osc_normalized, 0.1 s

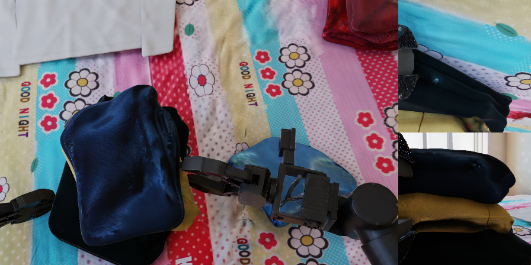R 400 10 147, 34 94 -10, -3 -10 -99, 53. L 396 311 39, 41 -73 -56, 28 -48 83, 0. Camera 155 2 819, 44 -4 -90, -8 -100 0

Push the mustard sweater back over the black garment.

[0.000, 0.000, 0.000, 0.000, 0.000, 0.000, -0.27, -0.009, -0.047, 0.003, -0.005, 0.000, -0.003, 1.00]
